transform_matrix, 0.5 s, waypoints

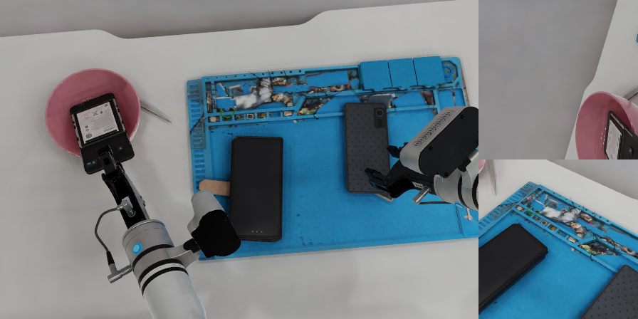R 391 -223 108, 45 32 -83, 61 -79 3, 42. L 428 167 140, 86 33 -40, -35 -21 -91, 32. Camera 162 19 939, 30 -4 -95, -12 -99 0
right matrix: 0.649 0.613 0.450 0.391 0.524 -0.789 0.319 -0.223 0.551 0.029 -0.834 0.108; gripper: 0.042
left matrix: 0.384 -0.348 0.855 0.428 -0.921 -0.207 0.329 0.167 0.063 -0.914 -0.400 0.140; gripper: 0.032

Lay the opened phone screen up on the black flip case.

right matrix: 0.649 0.613 0.450 0.391 0.524 -0.790 0.320 -0.223 0.551 0.028 -0.834 0.108; gripper: 0.043
left matrix: 0.337 -0.437 0.834 0.417 -0.941 -0.129 0.312 0.165 -0.029 -0.890 -0.455 0.114
